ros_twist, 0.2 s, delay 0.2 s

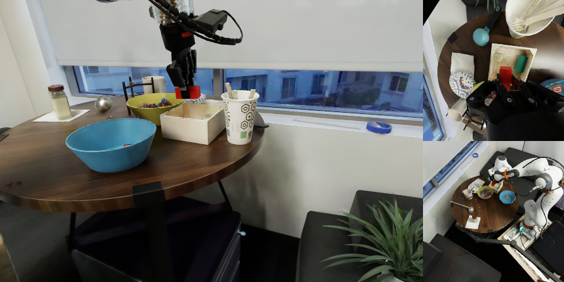R 560 -11 110, 20 8 -98, -87 -45 -21, 34. Camera 152 -488 253, 65 63 -42, 69 -73 -3

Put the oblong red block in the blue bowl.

twist: {linear: {x: -0.003, y: -0.002, z: 0.001}, angular: {x: 0.00, y: 0.00, z: 0.00}}
gripper: {position: 0.000}
